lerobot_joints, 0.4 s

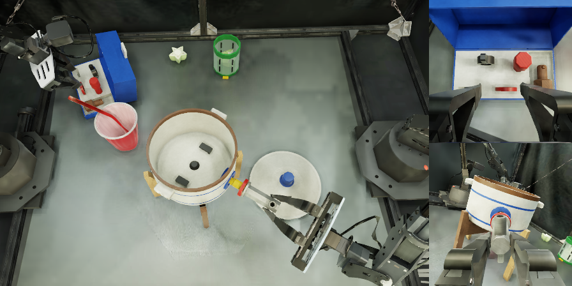R joints 58 21 40 -89 91 -47, -141 -125 158, 55 84 0, 80 -52 31, 22. L joints 77 -18 57 -40 39 87, 239 335 69, 21 -46 -86, -93 -38 -3, 47. Camera -317 -14 778, 44 -1 -90, -3 -100 0
{"right_j1.pos": 58.4, "right_j2.pos": 20.7, "right_j3.pos": 39.5, "right_j4.pos": -88.8, "right_j5.pos": 91.3, "right_j6.pos": -47.0, "right_grip.pos": 40, "left_j1.pos": 76.8, "left_j2.pos": -18.4, "left_j3.pos": 56.9, "left_j4.pos": -40.1, "left_j5.pos": 39.3, "left_j6.pos": 87.2, "left_grip.pos": 87}

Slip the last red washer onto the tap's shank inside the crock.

{"right_j1.pos": 58.4, "right_j2.pos": 20.7, "right_j3.pos": 39.5, "right_j4.pos": -88.8, "right_j5.pos": 91.3, "right_j6.pos": -47.0, "right_grip.pos": 0, "left_j1.pos": 77.1, "left_j2.pos": -17.2, "left_j3.pos": 57.8, "left_j4.pos": -41.7, "left_j5.pos": 39.5, "left_j6.pos": 88.7, "left_grip.pos": 89}
